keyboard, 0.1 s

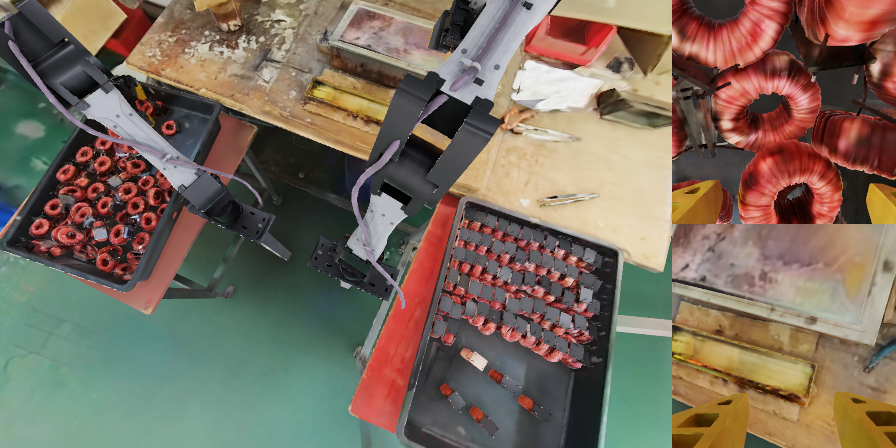R 212 411 461, -14 83 54, 97 23 -11, 42. L -581 683 544, 7 96 28, -30 -25 92, 71. Camera 654, -1 96 26, 100 1 0

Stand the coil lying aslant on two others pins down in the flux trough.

R> a24 r2 w15 i1 q5 j1 x1
